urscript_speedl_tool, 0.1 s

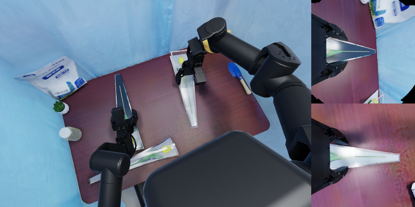R 168 821 361, 3 99 -17, -99 0 -17, 86. L -162 815 192, -18 71 69, 97 0 24, 83. Camera 836, 0 96 28, 100 0 0

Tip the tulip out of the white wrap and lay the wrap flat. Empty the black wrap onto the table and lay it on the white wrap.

speedl(in_tool([0.006, -0.001, -0.040, -0.08, 0.00, 0.49]), a=5) # right
rq_move(79) # right
speedl(in_tool([0.033, 0.004, -0.014, 0.51, -0.03, -0.43]), a=5) # left
rq_move(84) # left
